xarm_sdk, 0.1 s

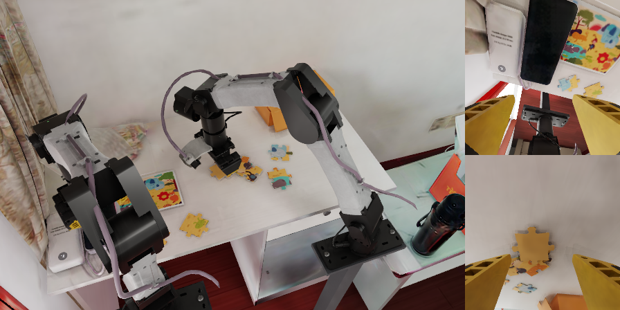R 343 -1 38, 2 -7 -100, 97 25 0, 86. L 216 311 134, -2 0 -100, 31 -95 0, 85. Camera -301 187 852, 61 -21 -77, -33 -94 0
right.set_servo_cartesian([342.9, -0.9, 37.6, 179.9, 4.0, 104.8])
right.set_gripper_position(778)
left.set_servo_cartesian([216.1, 311.5, 133.5, -179.8, 1.2, 18.0])
left.set_gripper_position(765)

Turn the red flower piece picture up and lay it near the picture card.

right.set_servo_cartesian([332.2, -6.9, 15.7, 182.4, 5.5, 104.6])
right.set_gripper_position(776)
left.set_gripper_position(774)
